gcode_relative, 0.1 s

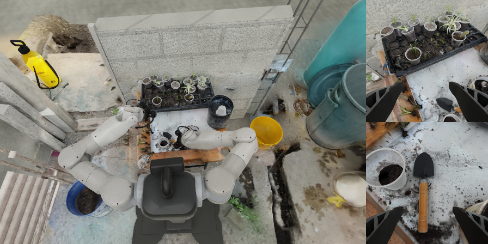R 400 -49 67, 37 34 -86, 68 -74 0, 74. L 512 110 320, 60 -29 -74, -42 -91 1, 69. Camera -151 -49 1328, 49 -3 -87, -8 -100 -1

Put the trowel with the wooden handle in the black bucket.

T1 G91 G1 X-0.1 Y-0.3 Z-0.1 A0.0 B0.0 C0.0 S75.0
T2 G91 G1 X0.0 Y0.0 Z0.0 A0.0 B0.0 C0.0 S70.2
